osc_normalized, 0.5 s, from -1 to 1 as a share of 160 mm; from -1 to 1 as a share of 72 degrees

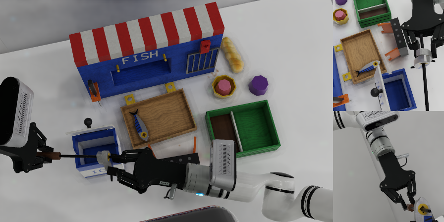R 290 132 211, 33 93 14, 90 -27 -35, 22. L 330 255 230, -9 -37 -93, -97 24 -1, 14. Camera 99 70 1032, 32 -6 -95, -19 -98 0

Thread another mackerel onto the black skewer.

[0.023, 0.083, -0.012, 0.000, 0.000, 0.000, 0.66, 0.000, 0.000, 0.000, 0.000, 0.000, 0.000, 1.00]
